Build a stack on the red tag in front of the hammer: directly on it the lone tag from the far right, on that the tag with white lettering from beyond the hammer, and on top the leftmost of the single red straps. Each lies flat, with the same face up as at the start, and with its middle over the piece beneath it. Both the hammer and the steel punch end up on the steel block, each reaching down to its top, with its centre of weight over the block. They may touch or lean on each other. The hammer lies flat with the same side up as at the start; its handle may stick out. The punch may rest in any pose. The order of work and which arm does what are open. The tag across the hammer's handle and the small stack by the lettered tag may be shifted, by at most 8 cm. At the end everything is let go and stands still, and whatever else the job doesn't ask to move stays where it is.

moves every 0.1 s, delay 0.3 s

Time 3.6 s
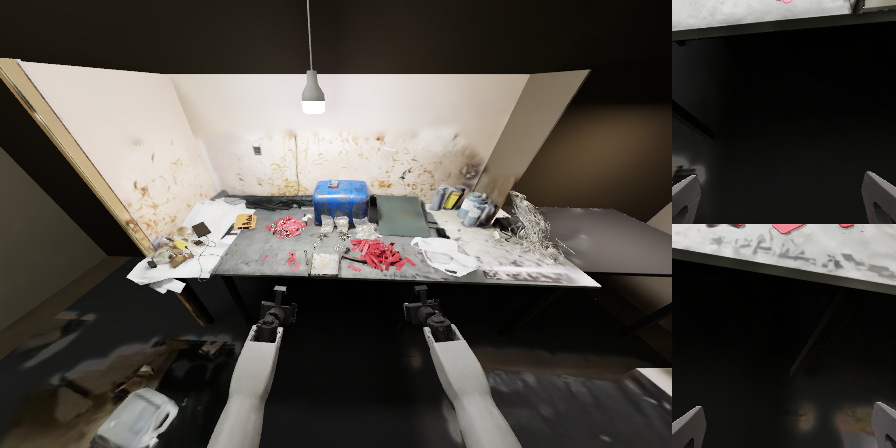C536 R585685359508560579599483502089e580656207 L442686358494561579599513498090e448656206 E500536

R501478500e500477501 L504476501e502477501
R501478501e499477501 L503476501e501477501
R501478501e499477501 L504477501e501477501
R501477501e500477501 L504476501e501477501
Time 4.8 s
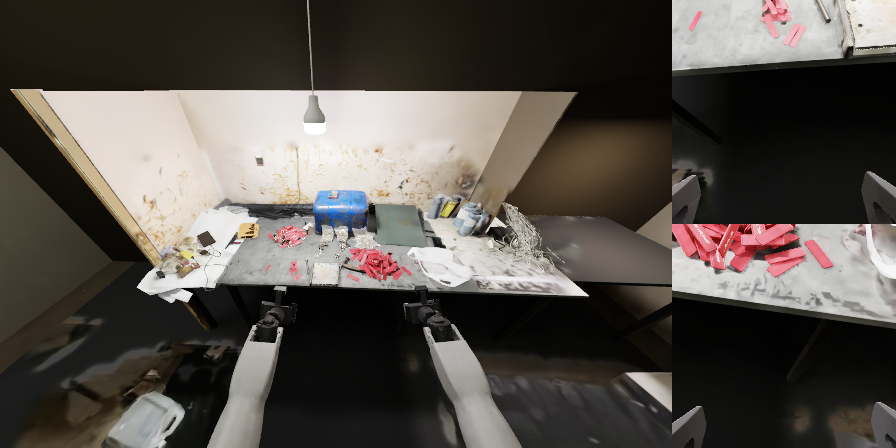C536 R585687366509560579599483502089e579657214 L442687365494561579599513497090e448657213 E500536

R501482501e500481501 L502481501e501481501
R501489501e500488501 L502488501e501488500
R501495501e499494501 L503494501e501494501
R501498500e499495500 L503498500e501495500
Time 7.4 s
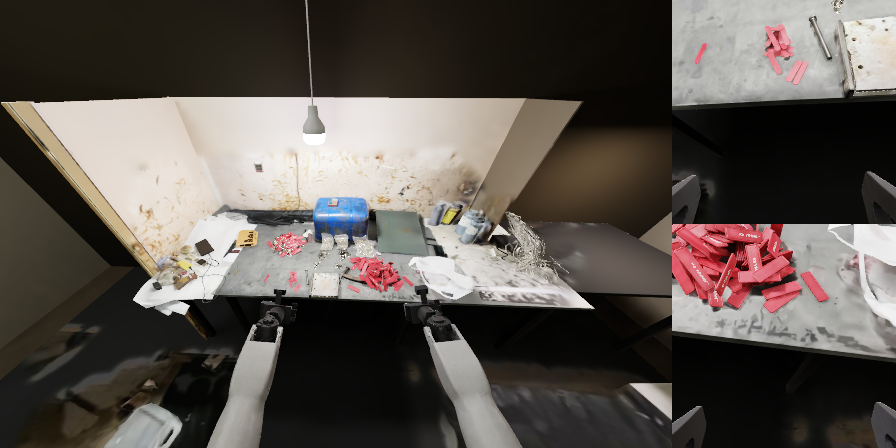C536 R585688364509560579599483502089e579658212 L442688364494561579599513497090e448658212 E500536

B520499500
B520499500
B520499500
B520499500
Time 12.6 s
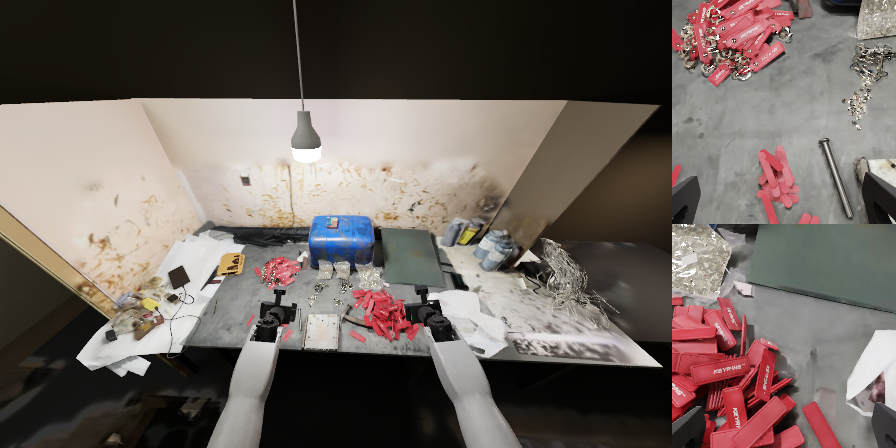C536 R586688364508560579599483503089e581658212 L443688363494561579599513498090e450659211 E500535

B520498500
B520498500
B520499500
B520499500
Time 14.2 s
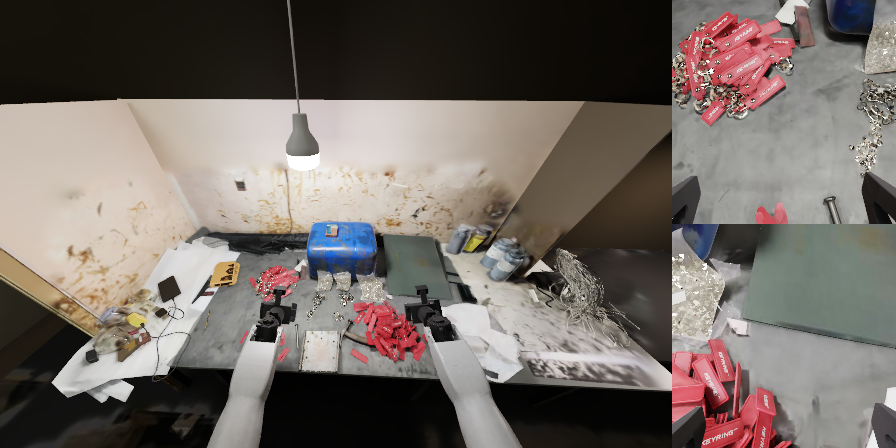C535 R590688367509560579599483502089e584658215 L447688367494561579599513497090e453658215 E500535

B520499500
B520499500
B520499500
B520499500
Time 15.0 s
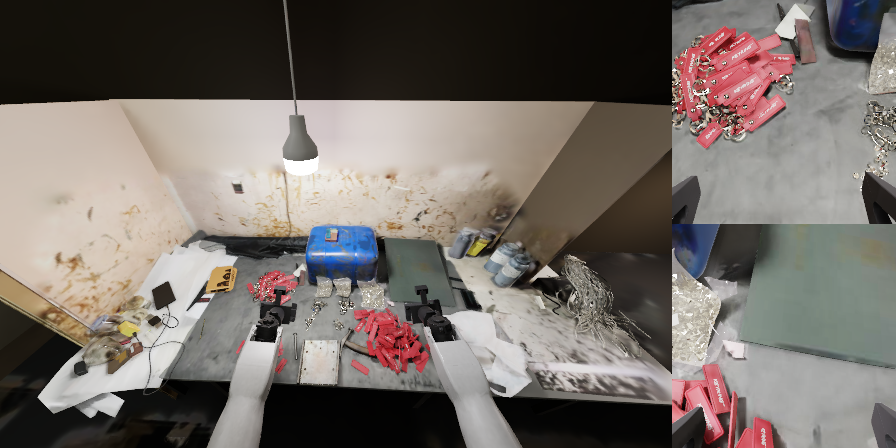C535 R586687364508560579599483502089e581658212 L443687363494561579599513498090e449658211 E500535

B520498500
B520499500
B520499500
B520499500
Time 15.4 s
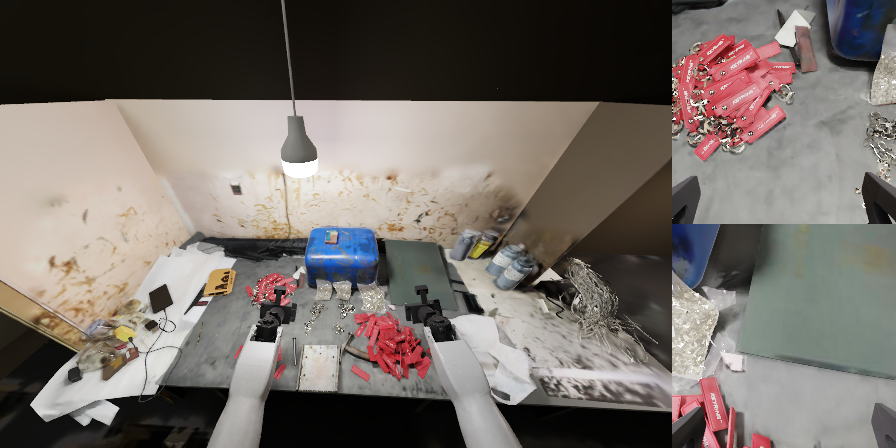C535 R588686368508560579599483503089e583657216 L445686366494561579599513498090e452657215 E500535

B520499500
B520499500
B520499500
B520499500
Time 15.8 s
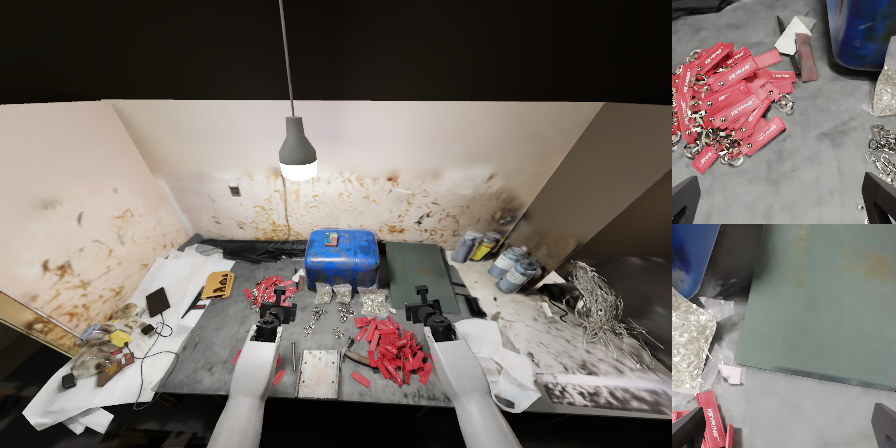C535 R585684367509560579599483502089e580655215 L442684366494561579599513497090e448655215 E500535

B515499500
B510499500
B505499500
hold
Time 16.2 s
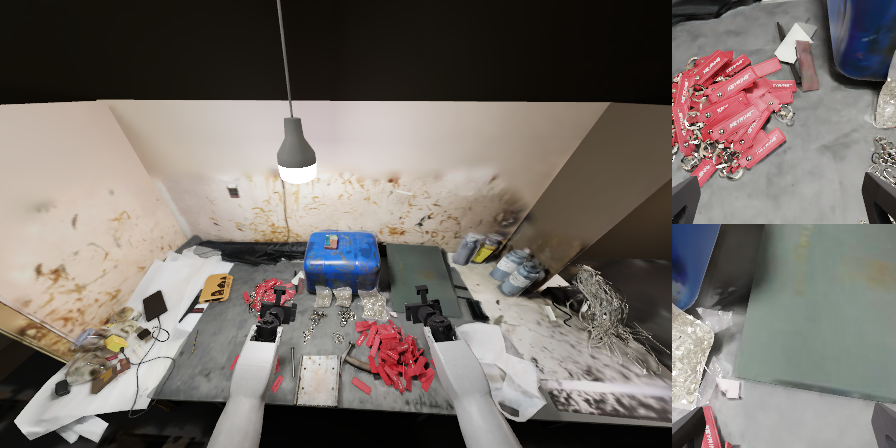C535 R584681363509560579599483501089e577652210 L440681363495561579599513496090e445652211 E500535

hold
hold
R502500496498497500500 L505501497498503500494
R503502492496493499500 L510502495497507500494
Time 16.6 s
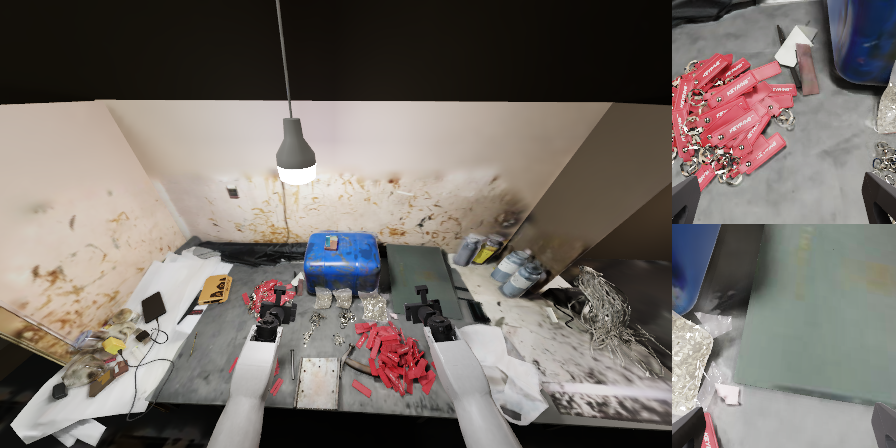C536 R585686362508560579599483502089e581657210 L442686361494561579599513498090e448657209 E500535

R508503486493488498500 L518504492495513501488
R512504481490485497500 L518504490493515502488
R515505479490484496500 L517504488492516503488
R516504480490484495500 L517504489493517503488
R514504479490484495500 L518503490494517504488
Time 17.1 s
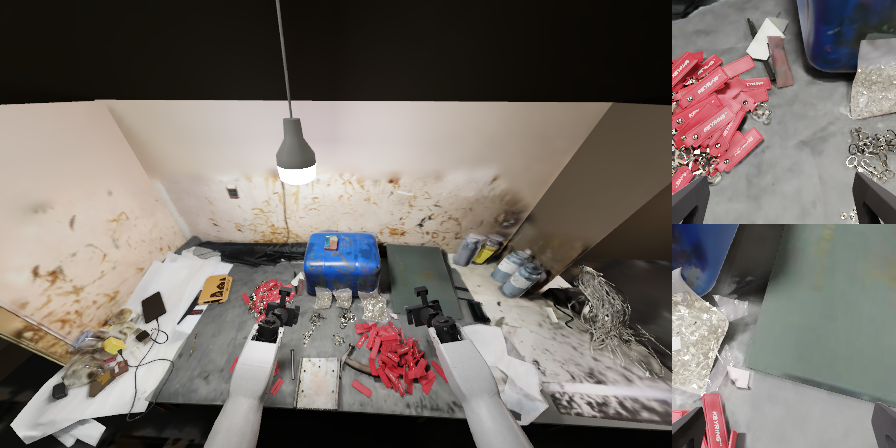C536 R584688359499566575597484516089e589655209 L449688359504566575598512485076e443656209 E500535

R511505479490483495500 L516502491494517505488
R514504479491484494500 L517502491493517505488
R515505479490484493500 L517502492494516505492
R515503480491483492500 L515501493495516506500
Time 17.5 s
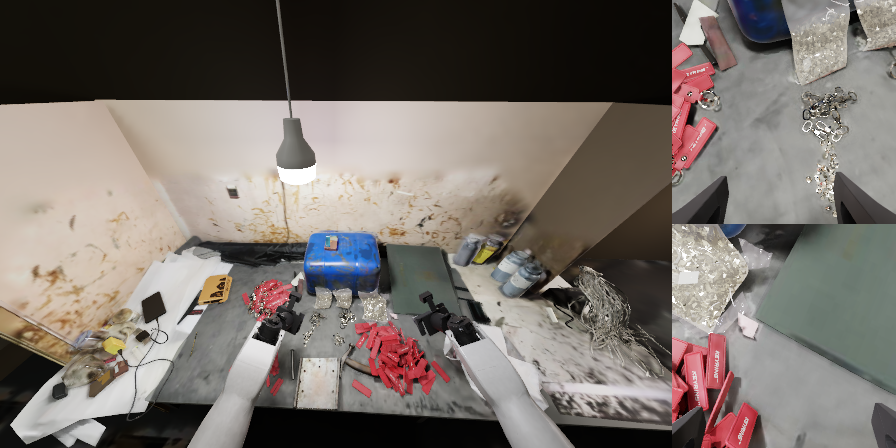C536 R589690351486576563590483539089e610649209 L459692353520574565591511460056e430653211 E500535

R514503480491483492500 L516502492494517506500
R517501483492484492500 L516503492494517506500
R517500484493484492500 L514502495495516506500
R515501484494484491500 L516501495496516507500
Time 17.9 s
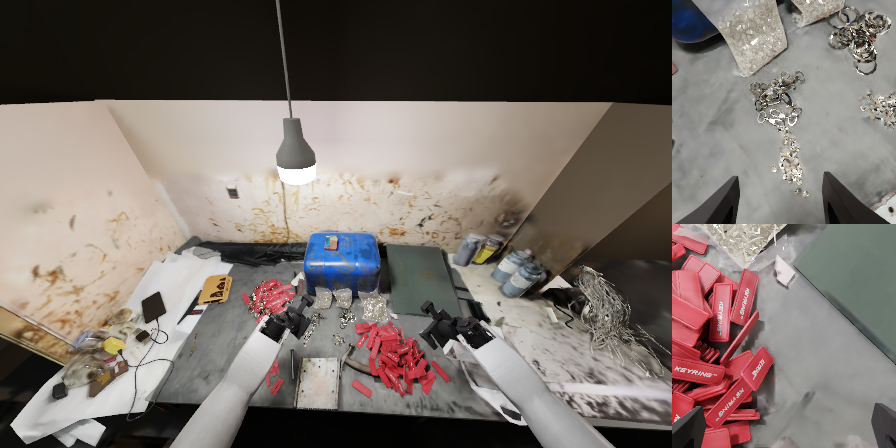C536 R591695340479586547577485562089e628639210 L469694347530581551578510438046e419649217 E500535

R514503483493484491500 L518501494496516507500
R513502483493484491500 L518501495496516507500
R515500484494484490500 L516501496497516507500
R512498493498491493500 L516500497498516507500
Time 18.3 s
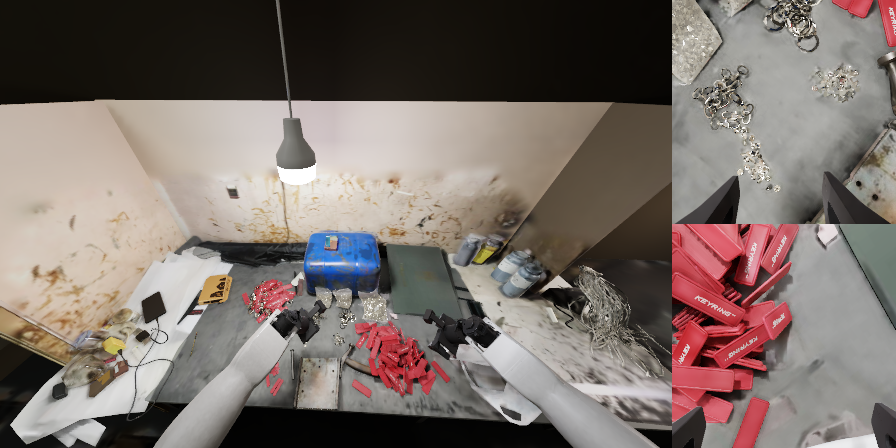C536 R594697332478592532559486579089e641628214 L478698342535587535560508420046e411644226 E500535

R507496501500497498500 L518500496498517507500
R500496503 L519501495498517508500
R499498501 L520500496498516508500
L520500497498516508500
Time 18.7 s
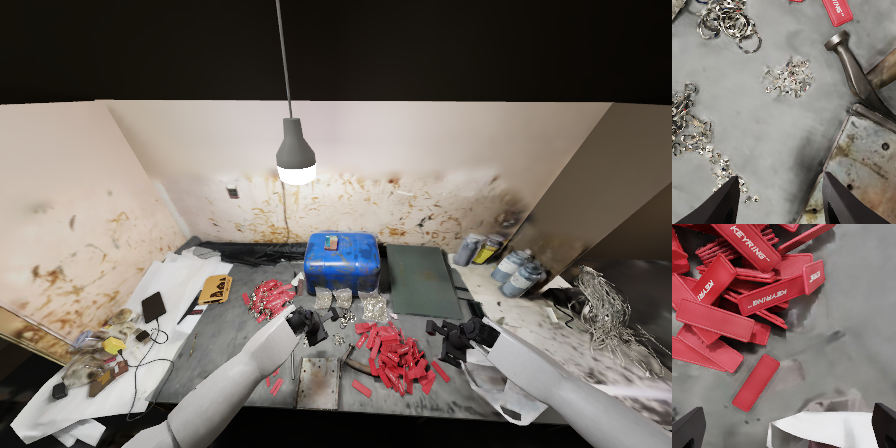C536 R599699326484596521543488589089e649620217 L487701337533592521539507408046e408639237 E500535

L522500498499517508500e513494526
L523500497500517508500e516496524
L529501493500517507500
L529503490499517507500
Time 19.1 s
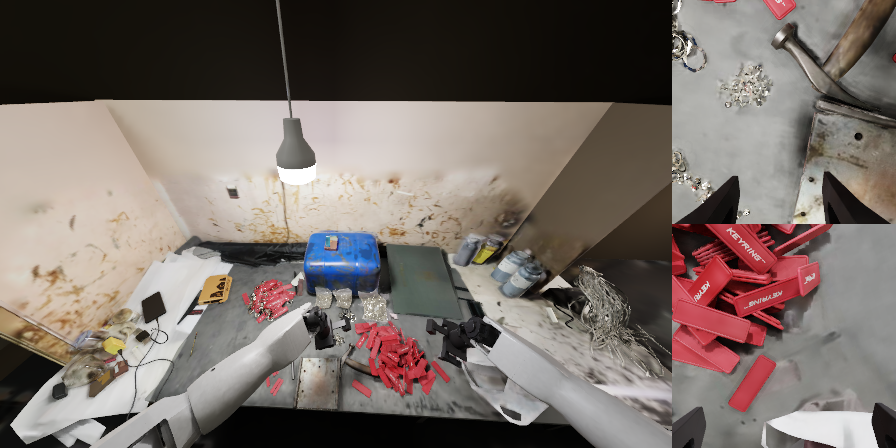C536 R599699326483596522543487589089e649620217 L494704332525596508516505401046e409636248 E500535

L526501495500517507500
L524501497501517508500
L524501497501516508500
L518499499501510504500e517501510
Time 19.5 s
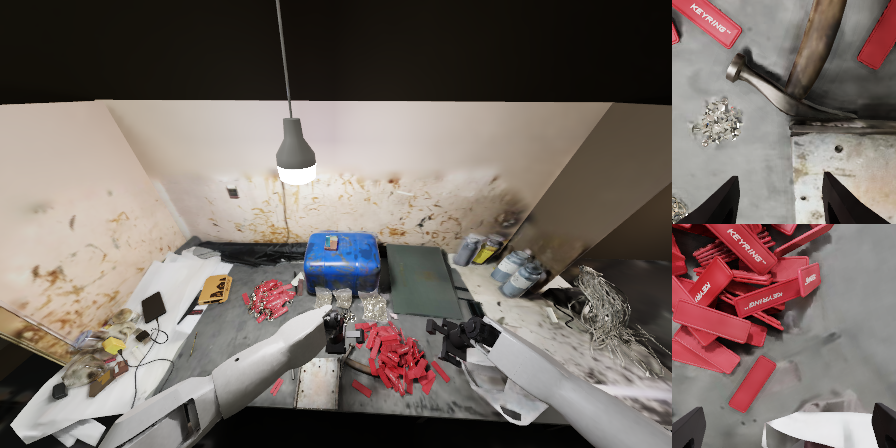C536 R598699326483596522543487589089e649620217 L504707327516599501491502400046e414635256 E500535

Re497503498 L514502501501509503500e516503505
Re496503497 L511507499502509504500
L510511493500510505500
R500500498 L508507494500507503500
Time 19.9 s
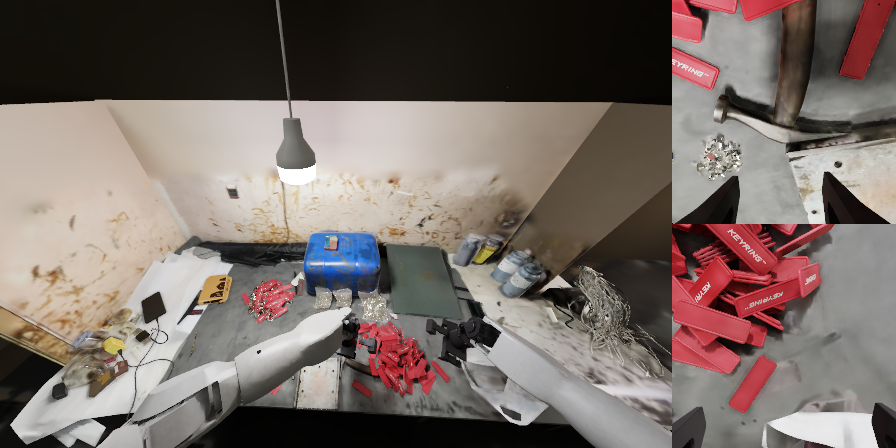C536 R598699326483596522543487589089e649620217 L512708326507600500473502404046e421634264 E500535

R502499499 L506503501501504502500
L503503504501503501500
L502504505501503501500
L500506502
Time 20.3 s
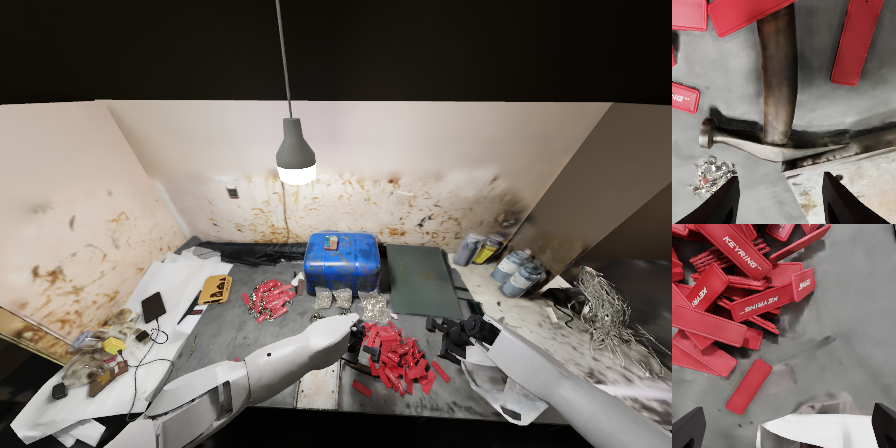C536 R598698327482596523543487589089e648621217 L514713322502600498463499407046e425634265 E500535

L501506501501502501500
L502504501
L501502500
hold
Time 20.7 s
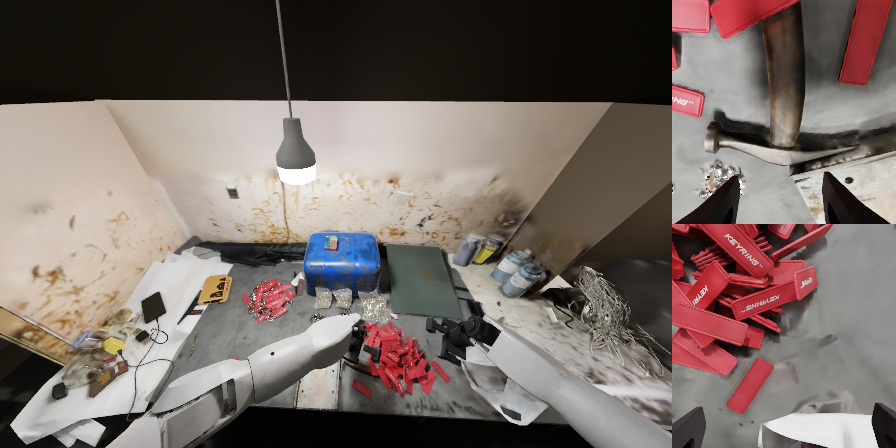C536 R598698327483596522543487589089e648621217 L514715324500600499461499408046e426635265 E500535

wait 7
L501498500
hold
hold
L500507498500504500500
L500515495500507501500
L499524495500505501500
L500525498
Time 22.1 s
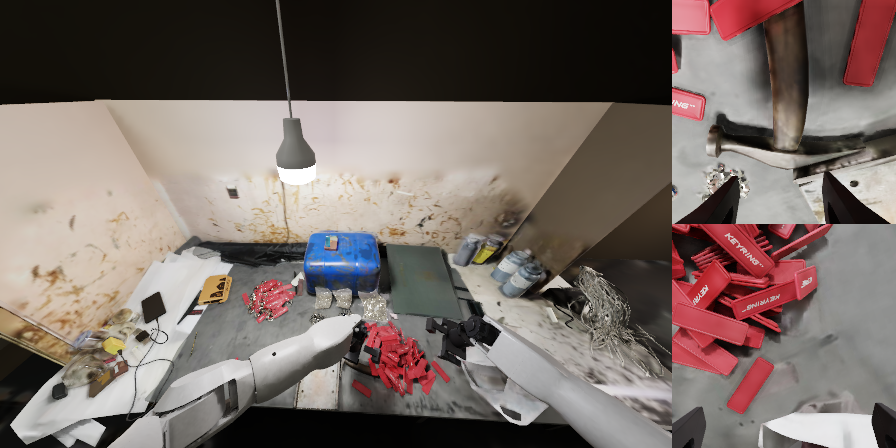C536 R598698327483596522543487589089e648621217 L514716324500600500459500409046e427635265 E500535

L500522498
L500518497
L500515498
L500512499
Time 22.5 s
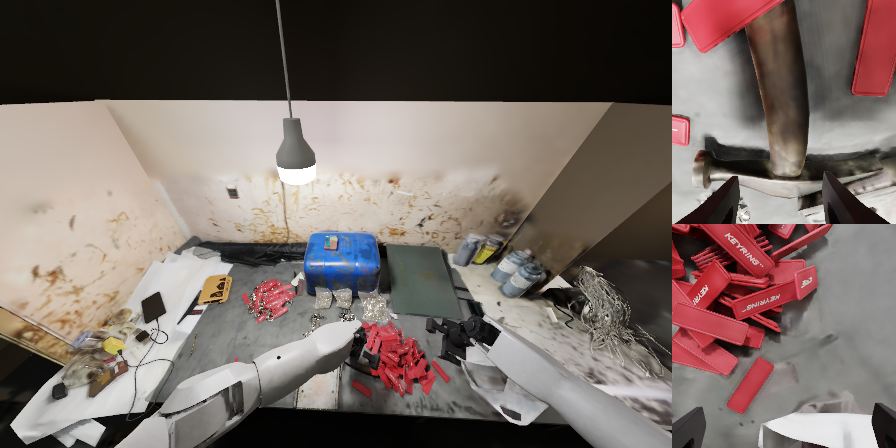C536 R598698327483596522543487589089e648621217 L514725324499600501454501411046e430636265 E500535

L500509498
L500507498
L500507498
L501507498
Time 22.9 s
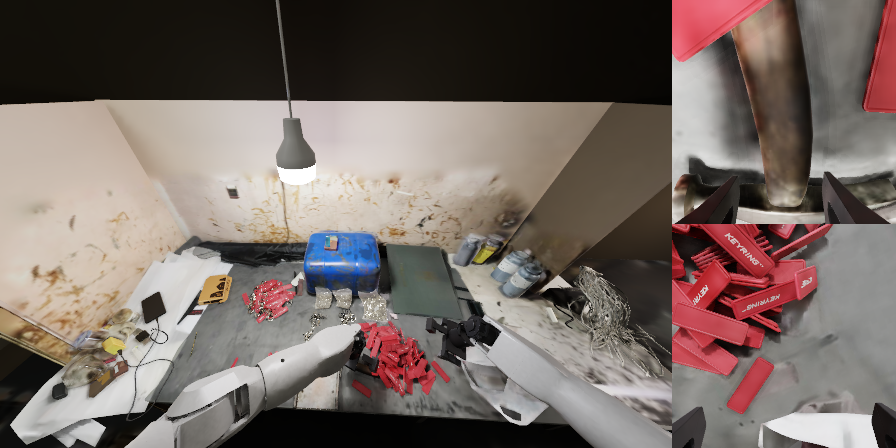C536 R598698327483596522543487589089e648621217 L514731324499600501454501411046e432638263 E500535

L501505498
L501505498
L500505499
L499504498
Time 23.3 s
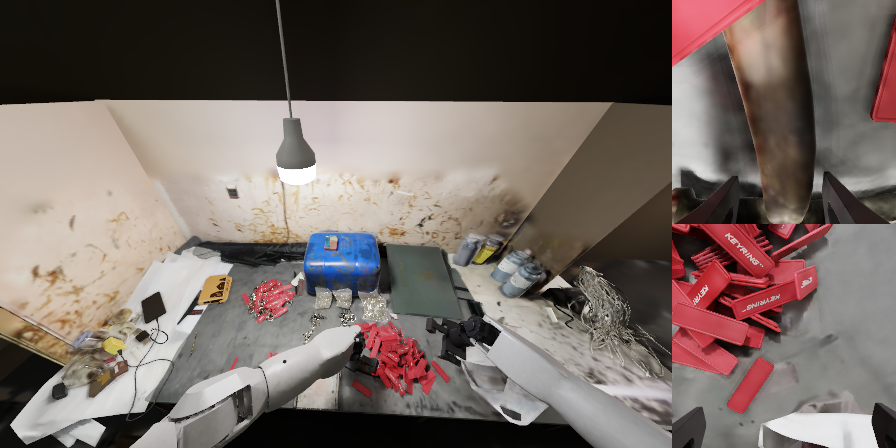C536 R598698327483596522543487589089e648621217 L514733324499600501454501411046e433639263 E500535

L500501498
hold
hold
hold
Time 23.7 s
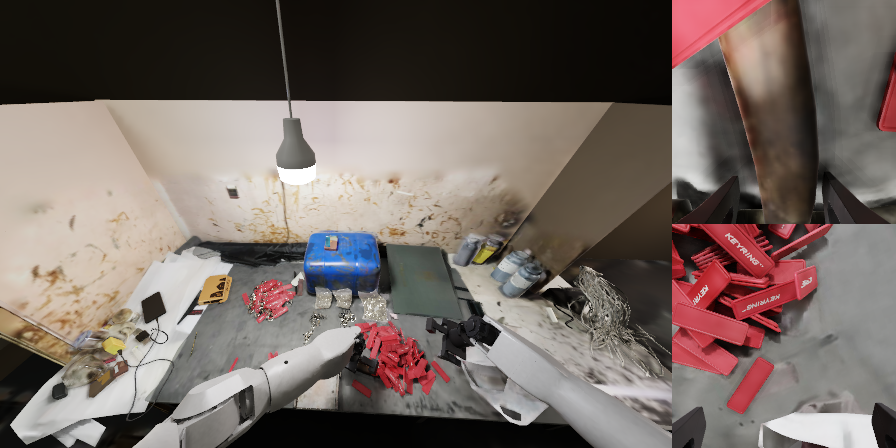C536 R598698327483596522543487589089e648621217 L514735324499600501454501411046e434639263 E500535

L499500499499499500495
L499500499499499500495
L500500499500499500493
L500500500501500500493
L501499501501500499493
L501499501501500499493
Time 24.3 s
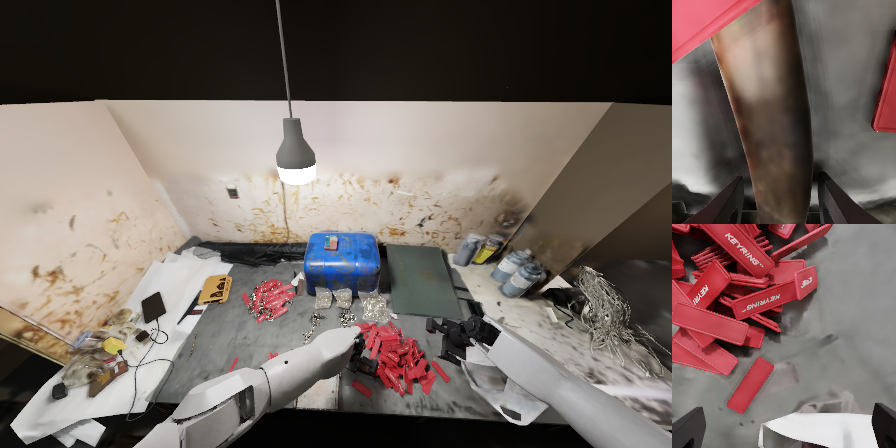C536 R598698327483596522543487589089e648621217 L514735323499600500454499411040e434639263 E500535

L500499500500500500493
L499500500500500500493
L500499501501500500493
L500499502501500500493
